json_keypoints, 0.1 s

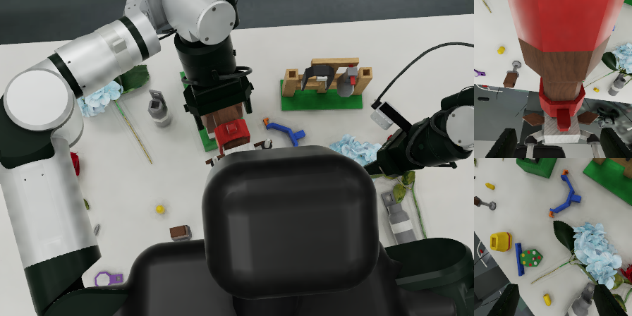R 249 -286 224, 1 49 -87, 59 -71 -39, 76. L 334 28 344, -41 -13 -90, 25 -97 2, 82. Camera 60 26 1192, 22 -2 -98, -8 -100 0
{"right": {"points": [247.8, -344.4, 328.5, 220.8, -252.0, 242.3, 277.5, -319.7, 205.2]}, "left": {"points": [382.7, 43.2, 452.3, 346.4, -21.6, 345.1, 320.8, 77.4, 342.7]}}

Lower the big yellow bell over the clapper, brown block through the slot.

{"right": {"points": [247.6, -344.1, 328.3, 220.4, -251.6, 242.2, 277.5, -319.7, 204.9]}, "left": {"points": [364.6, 63.1, 463.3, 347.6, -0.4, 350.7, 323.0, 98.2, 344.9]}}
